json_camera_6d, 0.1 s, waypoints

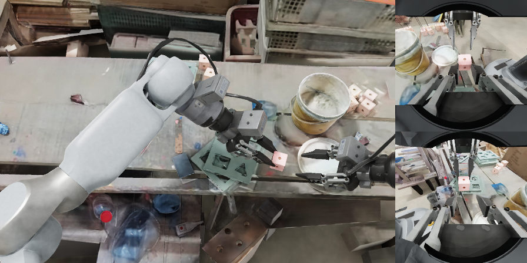R 228 73 824, -78 1 63, 37 -80 47, 48. L 165 58 833, 76 53 37, -34 81 -47, 29. Camera 860, 0 -50 -87
{"right": {"position": [0.228, 0.073, 0.824], "rotation": [-0.511, -0.594, -0.622, 0.368, -0.805, 0.466], "gripper": 0.048}, "left": {"position": [0.165, 0.058, 0.833], "rotation": [0.547, -0.231, -0.804, -0.344, 0.814, -0.468], "gripper": 0.029}}

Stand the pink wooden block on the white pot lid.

{"right": {"position": [0.217, 0.068, 0.815], "rotation": [-0.514, -0.585, -0.627, 0.352, -0.811, 0.468], "gripper": 0.052}, "left": {"position": [0.165, 0.058, 0.833], "rotation": [0.548, -0.230, -0.804, -0.346, 0.813, -0.468], "gripper": 0.019}}
